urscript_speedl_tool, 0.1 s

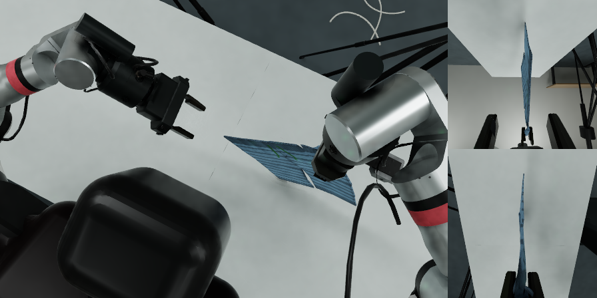R 192 685 143, 16 98 -7, -45 1 -90, 12. L -64 762 228, 61 76 -21, 33 0 94, 49. Camera 1131, 0 98 21, 100 0 0

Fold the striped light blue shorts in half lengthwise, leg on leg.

speedl(in_tool([0.000, 0.000, 0.000, 0.00, 0.00, 0.00]), a=5) # right
rq_move(255) # right
speedl(in_tool([0.000, 0.000, 0.000, 0.00, 0.00, 0.00]), a=5) # left
rq_move(0) # left
